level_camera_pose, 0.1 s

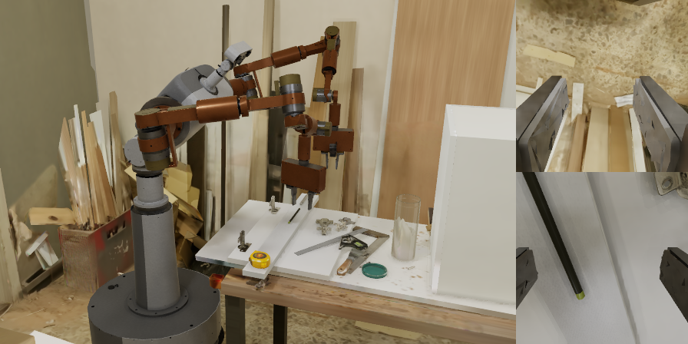R 156 778 1802, -1 100 1, 80 1 -60, 56. L 295 735 2087, -1 100 0, -100 -1 10, 29. Base. Camera 877, 0 34 94, 100 0 0
R539695701499600501580501440056 L574684772499600500400499510029 B500500500

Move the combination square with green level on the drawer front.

R547695692500600500556500417056 L574684772499600500400499509028
